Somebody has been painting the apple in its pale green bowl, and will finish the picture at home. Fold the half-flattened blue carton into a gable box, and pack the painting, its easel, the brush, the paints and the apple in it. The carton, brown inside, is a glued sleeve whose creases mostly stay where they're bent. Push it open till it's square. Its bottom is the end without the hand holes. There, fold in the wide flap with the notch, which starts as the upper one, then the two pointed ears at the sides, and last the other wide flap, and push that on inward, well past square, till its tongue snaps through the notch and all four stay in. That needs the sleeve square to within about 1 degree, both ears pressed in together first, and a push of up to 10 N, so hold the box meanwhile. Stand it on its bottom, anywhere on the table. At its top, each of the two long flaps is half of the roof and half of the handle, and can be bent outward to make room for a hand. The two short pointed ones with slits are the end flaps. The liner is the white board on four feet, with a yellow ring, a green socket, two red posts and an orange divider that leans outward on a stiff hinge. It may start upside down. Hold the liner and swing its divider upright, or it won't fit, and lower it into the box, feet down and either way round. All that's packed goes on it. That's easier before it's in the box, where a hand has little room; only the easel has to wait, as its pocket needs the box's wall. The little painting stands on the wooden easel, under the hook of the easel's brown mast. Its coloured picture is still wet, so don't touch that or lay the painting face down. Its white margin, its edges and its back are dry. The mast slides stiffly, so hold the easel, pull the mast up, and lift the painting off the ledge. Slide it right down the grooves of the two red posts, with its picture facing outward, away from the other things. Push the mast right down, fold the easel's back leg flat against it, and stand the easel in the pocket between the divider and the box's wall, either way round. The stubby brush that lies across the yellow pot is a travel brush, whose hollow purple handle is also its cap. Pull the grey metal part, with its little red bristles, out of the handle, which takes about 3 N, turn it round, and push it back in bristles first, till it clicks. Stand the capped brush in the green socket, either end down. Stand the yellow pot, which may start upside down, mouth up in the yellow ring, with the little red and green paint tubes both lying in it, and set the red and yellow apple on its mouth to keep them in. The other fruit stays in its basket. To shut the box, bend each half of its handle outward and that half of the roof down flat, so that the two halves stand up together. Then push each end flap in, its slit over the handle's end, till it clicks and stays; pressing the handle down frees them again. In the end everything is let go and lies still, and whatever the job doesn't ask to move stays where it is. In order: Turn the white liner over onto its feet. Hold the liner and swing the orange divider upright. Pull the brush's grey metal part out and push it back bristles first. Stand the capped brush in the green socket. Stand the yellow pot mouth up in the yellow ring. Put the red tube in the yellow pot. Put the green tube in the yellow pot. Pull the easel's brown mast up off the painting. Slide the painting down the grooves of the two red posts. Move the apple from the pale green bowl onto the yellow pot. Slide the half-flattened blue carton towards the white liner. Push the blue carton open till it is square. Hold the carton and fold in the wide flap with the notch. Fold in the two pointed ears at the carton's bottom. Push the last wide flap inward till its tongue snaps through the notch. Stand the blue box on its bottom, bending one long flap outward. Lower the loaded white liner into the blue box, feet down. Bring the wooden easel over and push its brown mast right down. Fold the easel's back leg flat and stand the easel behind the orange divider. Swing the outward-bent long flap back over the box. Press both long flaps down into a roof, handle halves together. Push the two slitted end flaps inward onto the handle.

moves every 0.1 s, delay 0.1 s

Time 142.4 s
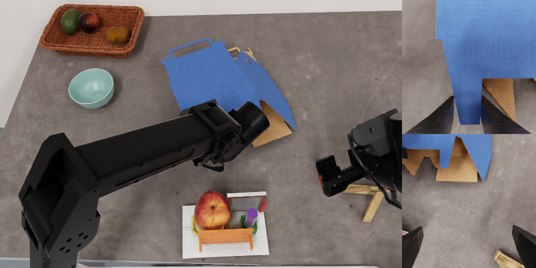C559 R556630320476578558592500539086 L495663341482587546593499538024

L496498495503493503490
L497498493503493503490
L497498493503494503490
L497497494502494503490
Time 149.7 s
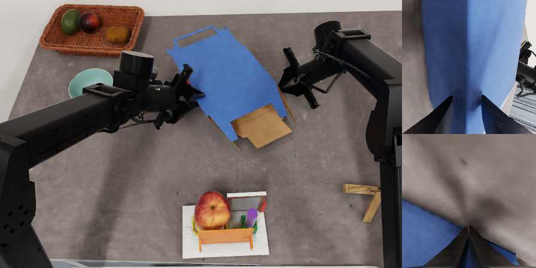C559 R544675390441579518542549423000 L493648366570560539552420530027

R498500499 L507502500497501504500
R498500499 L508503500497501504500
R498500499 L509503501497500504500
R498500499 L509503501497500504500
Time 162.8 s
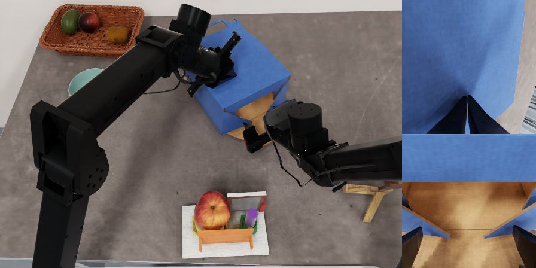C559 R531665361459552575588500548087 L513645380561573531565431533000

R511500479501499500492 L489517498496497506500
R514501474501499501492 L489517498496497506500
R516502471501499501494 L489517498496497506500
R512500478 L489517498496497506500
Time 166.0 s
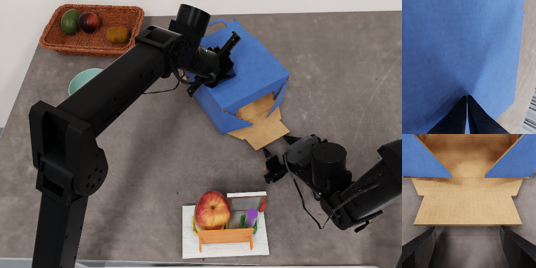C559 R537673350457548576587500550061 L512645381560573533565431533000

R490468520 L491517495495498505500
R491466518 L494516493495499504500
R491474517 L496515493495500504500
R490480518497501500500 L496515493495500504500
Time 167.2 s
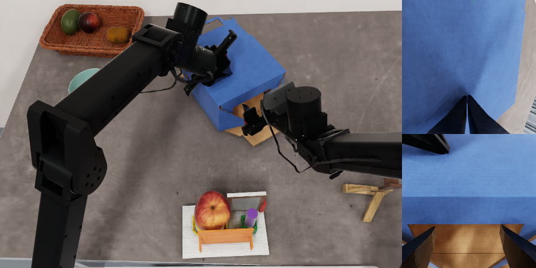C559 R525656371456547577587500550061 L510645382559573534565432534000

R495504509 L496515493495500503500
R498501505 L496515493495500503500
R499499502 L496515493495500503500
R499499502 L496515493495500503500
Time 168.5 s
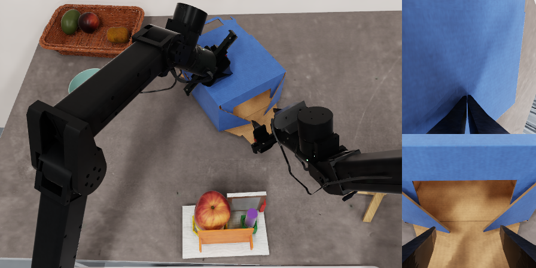C559 R531660360457548577587500549061 L510645382559573534565432534000

R504500493 L496515493495500503500
R504499494 L496515493495500503500
R504499494 L496515493495500503500
R504500494 L496515493495500503500
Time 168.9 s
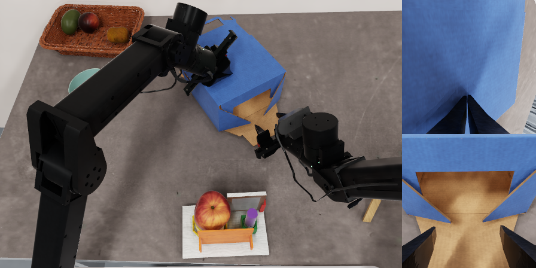C559 R532661357457547577587501549061 L510645382559573534565432534000

R503500495 L496515493495500503500
R501499498 L496515493495500504500
L496515493495500504500
L496515493495500503500
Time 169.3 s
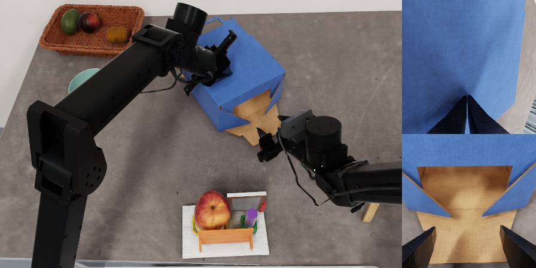C559 R533661356457547577587501549061 L510645382559573534565432534000

L496515493495500503500
L496515493495500503500
L496516493495500504500
L496515493495500503500
L496515493495500503500
L496515493495500503500
L496515493495500503500
L496515493495500503500
L496515493495500504500
L496515493495500504500
L498515494495500504500
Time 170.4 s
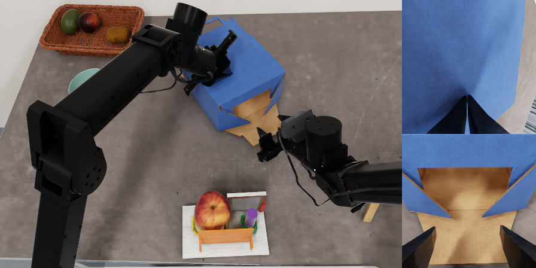C559 R533661356457547577587500549061 L510645382559573534565432534000

L499515495495500503500
L499515495496500503500
L499515495496500503500
L498515495496500503500
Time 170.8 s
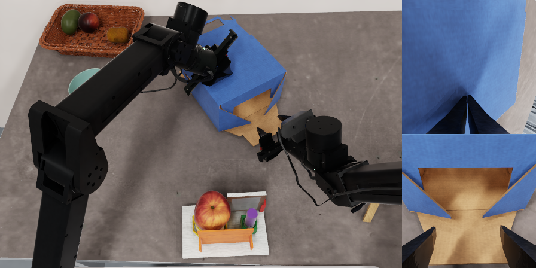C559 R533661356457547577587500549061 L511645382559574533565432534000

L498515494496500503500
L498515494496500503500
L498515494496499503500
L498515494496499503500
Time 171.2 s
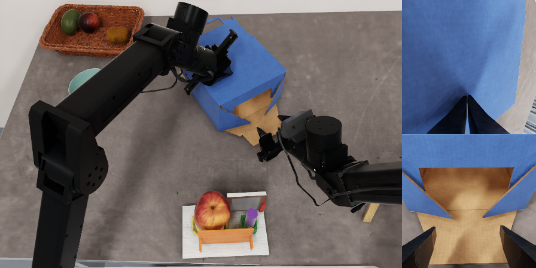C559 R533661356457547577587500549061 L511645382559573533565432534000

L498515494495500503500
L498515494495500504500
L498515494496500503500
L497515494496500503500
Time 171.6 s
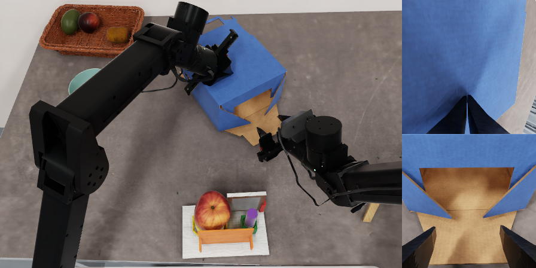C559 R533661356457547577587500549061 L511645382559573533565432534000

L497515494496500503500
L497515494496500503500
L497515494496500503500
R501508497 L498515494495500503500
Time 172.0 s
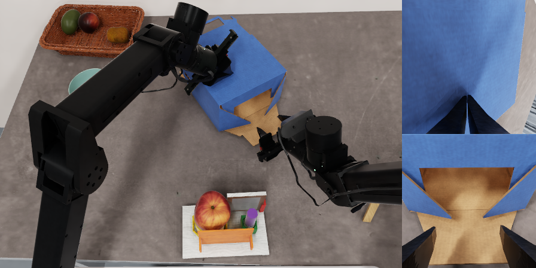C559 R533661356457547577587500549061 L511645382559573534565432534000

R503517495 L497515494495500504500
R504523494 L497515494495500504500
R503522495 L497515494496500503500
R502519495 L497515494496500503500
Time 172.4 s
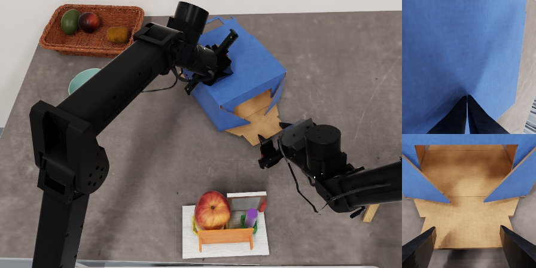C559 R534668354457548577587501549061 L511645382559574533565432534000

R503519495 L497515494496500503500
R498501504 L497515494496500503500
R493484514 L497515494496500503500
R490471517 L497515494495500503500
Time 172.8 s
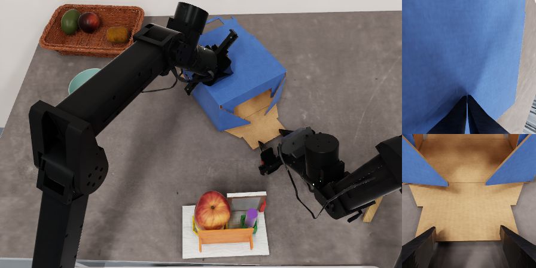C559 R534669356456546578587500549061 L511645382559573533565432534000

R492474512 L497515494495500504500
R491479514497500499500 L497515494496500503500
R490481518 L497515494496500503500
R487487522 L497515494496500503500
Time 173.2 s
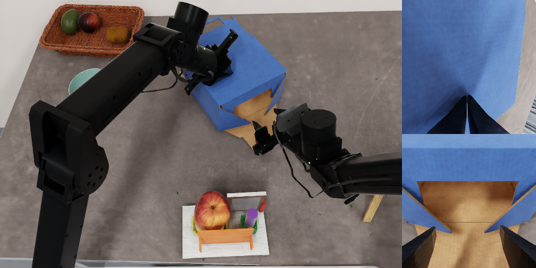C559 R530658363455545577587500550061 L511645382559573533565432534000

R485490525 L497515494495500504500
R488498520 L497515494495500504500
R493504513 L497515494496500503500
R495506509 L497515494496500503500
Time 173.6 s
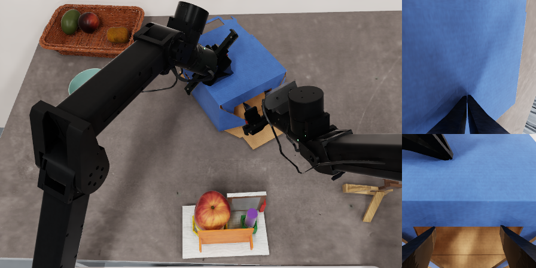C559 R525654370456546577587500550061 L511645382559574533565432534000

R494505510 L497515494496500503500
R493504511 L497515494496500503500
R493503512 L497515494496500503500
R493502512 L497515494495500503500
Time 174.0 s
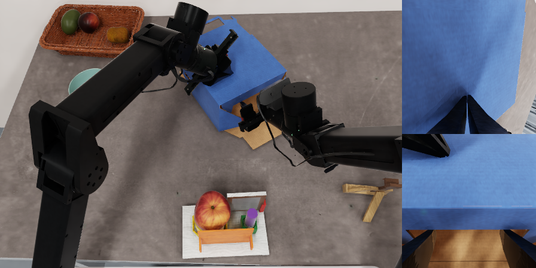C559 R523657374456548576587500550061 L511645382559573533565432534000

R493502512 L497515494495500504500
R495500509 L497515494496500503500
R497498505 L497515494496500503500
R498497503 L497515494496500503500
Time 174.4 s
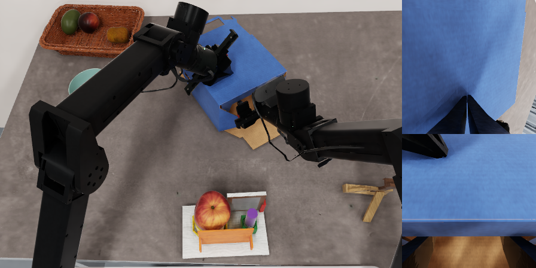C559 R522658376456548576586500550061 L511645382559573533565432534000

R498497503 L497515494495500504500
R505499490 L497515494495500504500
R513501478 L497515494496500503500
R516504473 L497515494496500503500
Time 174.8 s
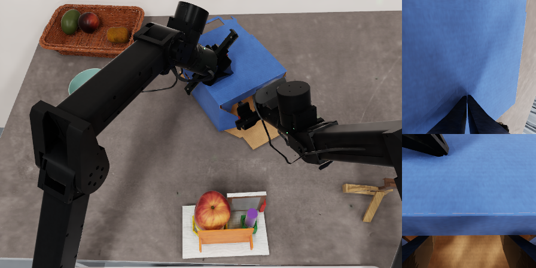C559 R524658372456547576587500550061 L511645382559574533565432534000

R511504483 L497515494496500503500
R508504485 L497515494496500503500
R508504484 L497515494496500503500
R509505484 L497515494495500503500
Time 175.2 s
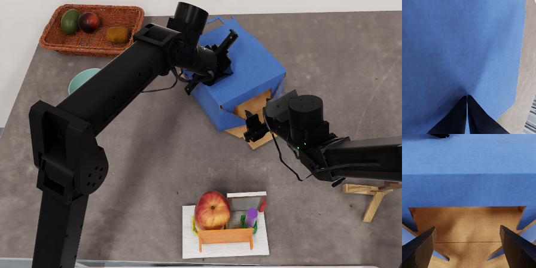C559 R528659366457547577587500549061 L511645382559573533565432534000

R507504487 L497515494495500504500
R506503490 L497515494496500504500
R505503491 L497515494496500503500
R505503491 L497515494496500503500
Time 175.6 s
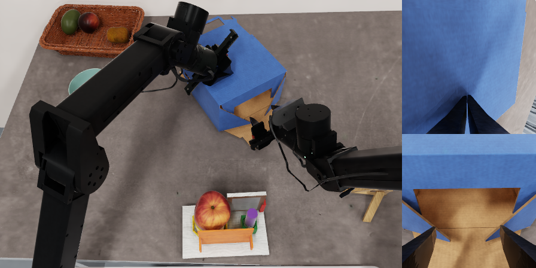C559 R530660362457546577587501549061 L511645382559573533565432534000

R504504491 L497515494496500503500
R504504491 L497515494496500503500
R504503492 L497515494496500503500
R503502495 L497515494495500504500
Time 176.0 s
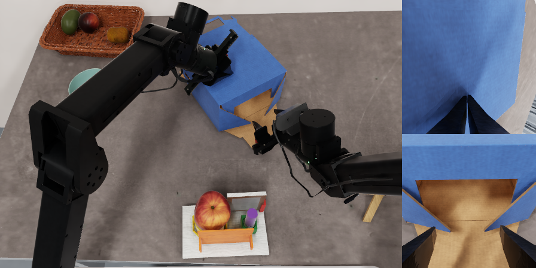C559 R531660360457546577587501549061 L511645382559573534565432534000

R501502497 L497515494495500504500
R501503498 L497516494496500503500
R501503498 L497515494496500503500
R501503497 L497515494496500503500
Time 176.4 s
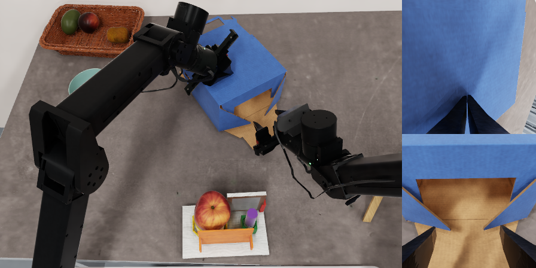C559 R531660360456546577587501549061 L511645382559573533565432534000

R500503498 L497515494496500503500
R500502499 L497515494496500503500
L497515494495500504500
L497515494495500504500
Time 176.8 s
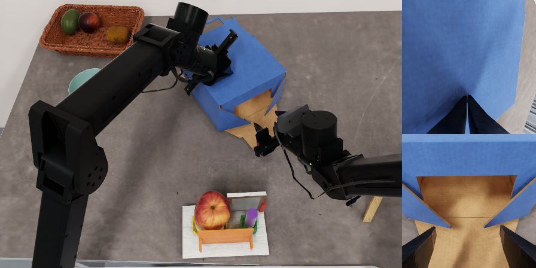C559 R532660359456547577587501549061 L511645382559573533565432534000

L497515494496500503500
L497515494496500503500
L497515494496500503500
L497515494496500503500
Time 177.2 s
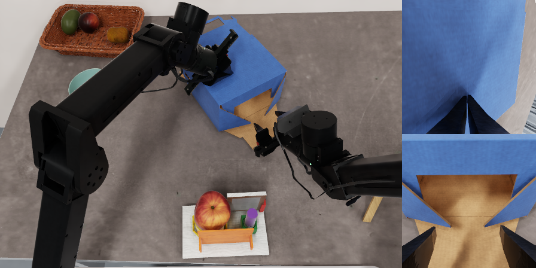C559 R532661359456547577587501549061 L511645382559573533565432534000

R500501501 L497515494496500503500
R499502501 L497515494495500504500
R494493510 L497515494495500504500
R490484518 L497515494496500503500
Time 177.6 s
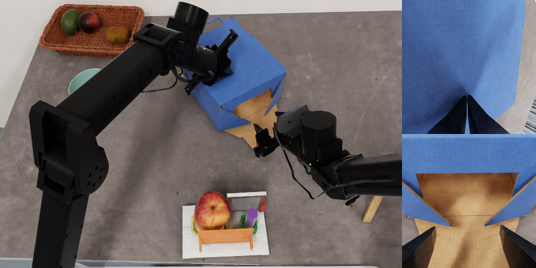C559 R531660360456547576587501549061 L511645382559574533565432535000

R487483524 L497515494496500503500
R487490524 L497515494496500503500
R489498519 L497515494496500503500
R493502513 L497515494496500503500
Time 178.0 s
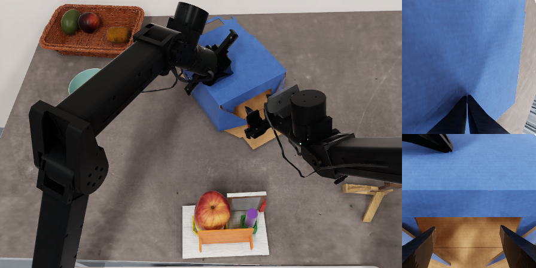C559 R525654370455546577586500550061 L511645382559573533565432534000

R494504511 L497515494495500504500
R494503512 L497515494495500504500
R494502512 L497516494496500503500
R494501513 L497516494496500503500
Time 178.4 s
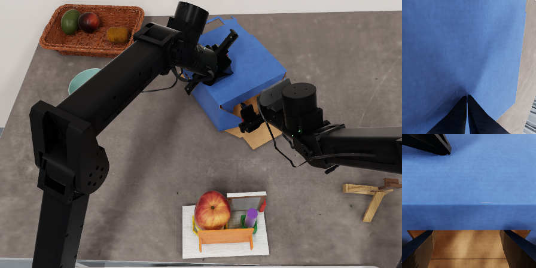C559 R523657373456549575586500550061 L511645382559573533565432534000

R493500513 L497515494496500503500
R493500514 L497515494495500504500
R495498510 L497515494495500504500
R497496506 L497516494496500503500
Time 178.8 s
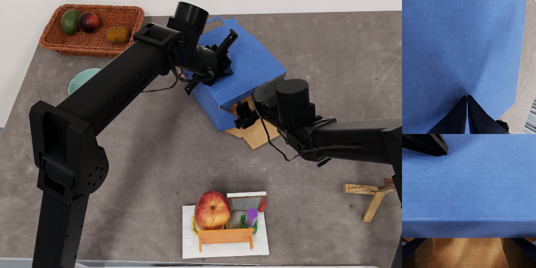C559 R521659376456549575586500550061 L511645382559574533565432535000

R498495504 L497515494496500503500
R499495503 L497515494496500503500
R506497491 L497515494496500503500
R513499479 L497515494496500503500
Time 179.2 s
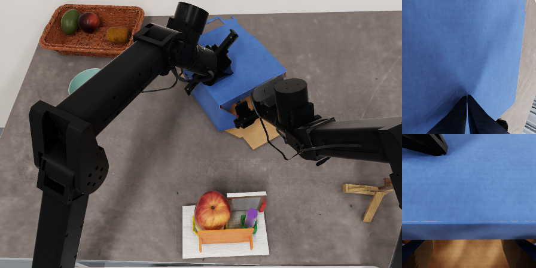C559 R522659375456548576587500550061 L511645382559573533565432534000

R516501473 L497515494495500504500
R512501483 L497515494495500504500
R509501486 L497515494496500503500
R509502486 L497516494496500503500
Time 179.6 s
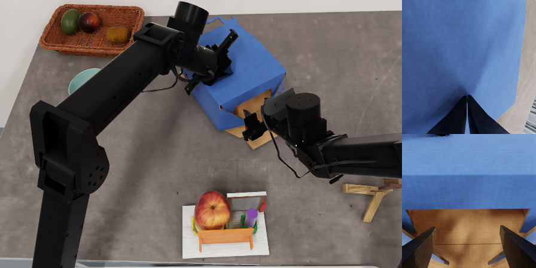C559 R527659367457547577587500549061 L511645382559573533565432534000

R509502485 L497515494496500503500
R507501488 L497515494496500503500
R506500490 L497516494496500503500
R505501492 L497516494495500504500
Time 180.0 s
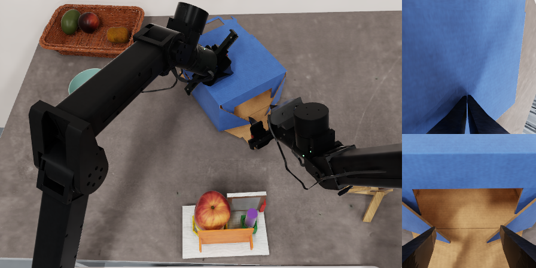C559 R529660363456547577587501549061 L511645382559573534565432534000

R505501493 L497515494495500504500
R504501493 L497515494495500504500
R505501493 L497515493496500503500
R504500494 L497515494496500503500
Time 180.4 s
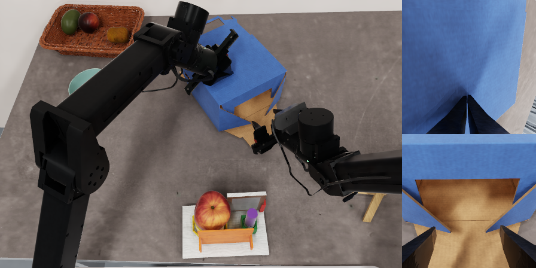C559 R531661360456547577587501549061 L511645382559573533565432534000

R503500496 L497515494496500503500
R501500498 L497515493495500503500
L497515494496500503500
L497516494495500503500
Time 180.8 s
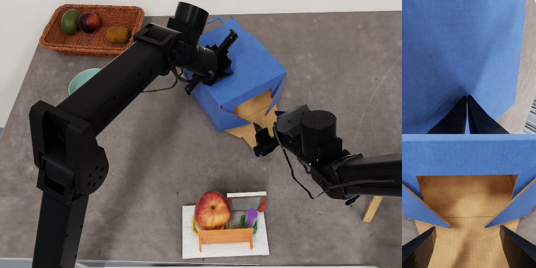C559 R531661359456547577587501549061 L511645382559573533565432534000

L497516494495500504500
L497515494495500504500
L497515493496500503500
L497515493496500503500
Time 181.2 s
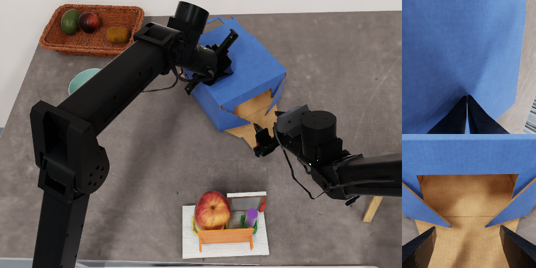C559 R531661359456547577587501549061 L511645382559573533565432534000

L497515494496500503500
L497515494495500504500
L497515493495500504500
L497516493496500503500
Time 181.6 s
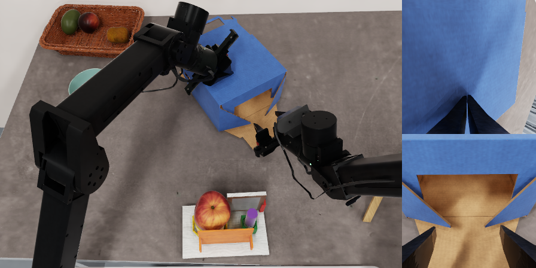C559 R532661359456547577587501549061 L511645382559574533565432534000

L497516494496500503500
L497515494495500504500
L497515494495500504500
L497516493496500503500
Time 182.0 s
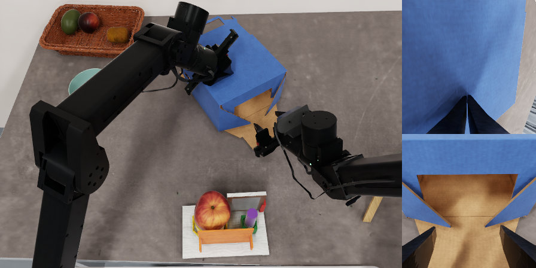C559 R532661359456547577587501549061 L511645382559574533565432535000

L497515493496500503500
L497515494496500503500
L497515494495500504500
L497515494495500504500
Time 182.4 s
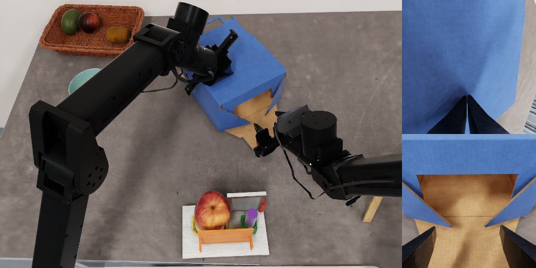C559 R532661359456547577587501549061 L511645382559573533565432534000

L497516493496500503500
L497515494496500503500
L497515494496500503500
L497515493495500504500
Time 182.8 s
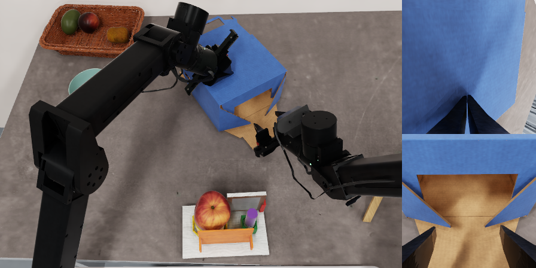C559 R532661359456547577587501549061 L511645382559573534565432534000

R500501501 L497515494495500504500
R499501502 L497516494495500503500
R495493510 L497516493496500503500
R490485518 L497515493496500503500
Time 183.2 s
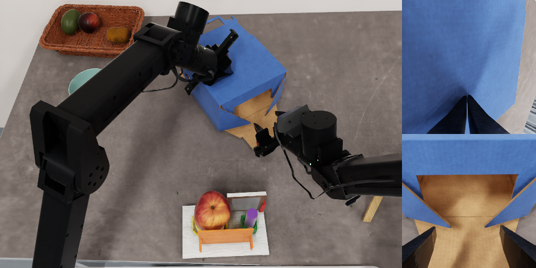C559 R531660361456547577587501549061 L511645382559573533565432534000

R486486523 L497515494495500503500
R486493523 L497516493495500504500
R489501518 L497515493495500503500
R492504514 L497515494496500503500
